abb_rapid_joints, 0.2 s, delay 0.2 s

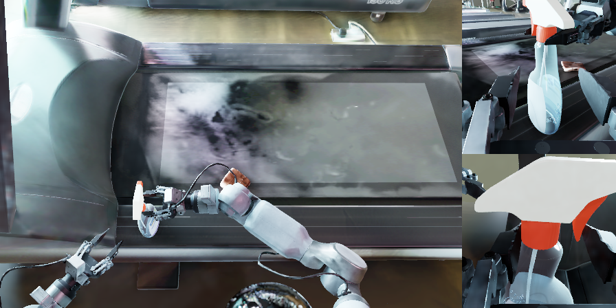R joints -13 81 -33 73 33 -4 -37, 468 312 197, 2 99 -14, 100 -1 8, 52. L joints 108 -44 -62 -98 -56 -19 53, 368 378 188, 80 -60 -6, -60 -80 0, 54. Camera 50 56 1280, 48 -2 -88, -1 -100 2
T_ROB_R: MoveAbsJ [-13.2,81.4,-32.8,72.7,32.9,-3.7,-36.8], vmax, fine, tool0;
T_ROB_R: g_MoveTo 52.2;
T_ROB_L: MoveAbsJ [108.4,-43.9,-61.7,-98.0,-56.3,-18.6,52.6], vmax, fine, tool0;
T_ROB_L: g_MoveTo 54.2;

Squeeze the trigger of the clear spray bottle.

T_ROB_R: MoveAbsJ [-13.1,81.6,-32.8,72.4,32.9,-3.7,-36.8], vmax, fine, tool0;
T_ROB_R: g_MoveTo 65.5;
T_ROB_L: g_MoveTo 55.3;
